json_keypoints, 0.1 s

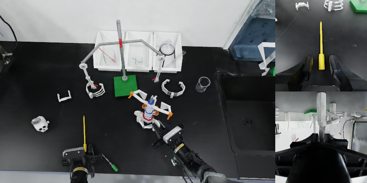R 410 -90 91, 77 61 -20, -62 78 1, 8. L 313 229 15, 79 16 -59, 20 -98 0, 35. Camera 170 -13 839, 47 2 -88, 4 -100 0
{"right": {"points": [317.5, -162.7, 115.1, 418.3, -100.5, 91.3, 401.0, -78.6, 91.6]}, "left": {"points": [217.7, 209.5, 85.6, 318.0, 202.4, 14.7, 307.1, 255.8, 14.9]}}

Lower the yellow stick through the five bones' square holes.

{"right": {"points": [317.5, -162.7, 115.1, 415.9, -97.4, 91.3, 403.5, -81.7, 91.6]}, "left": {"points": [220.0, 208.8, 86.5, 316.8, 219.4, 15.7, 312.7, 239.0, 15.8]}}
